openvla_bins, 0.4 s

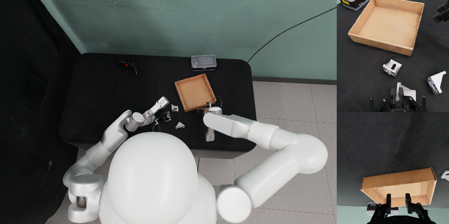R 196 -16 1131, -4 -16 99, -100 8 -2, 27. L -17 6 1151, 57 -18 80, 61 74 -27, 7. Camera 1153, -1 -35 -94

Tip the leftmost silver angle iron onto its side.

128 128 128 128 128 128 101 125 133 124 113 116 182 2
